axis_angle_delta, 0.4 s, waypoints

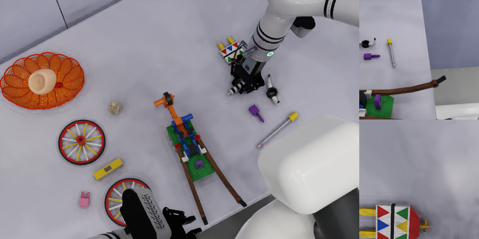R 363 -156 14, -2 25 -97, -100 -8 0, 19. L 140 117 129, -10 -70 -70, -99 9 5, 19. Camera 14 224 1205, 28 -17 -94, -53 -85 0

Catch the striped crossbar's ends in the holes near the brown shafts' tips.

right position: 0.2 0.0 -0.1; rotation: -0.45 -0.80 0.39 0.1; gripper: 1.7
left position: 0.0 0.0 0.0; rotation: 0.51 -0.68 -0.52 0.1; gripper: 1.8
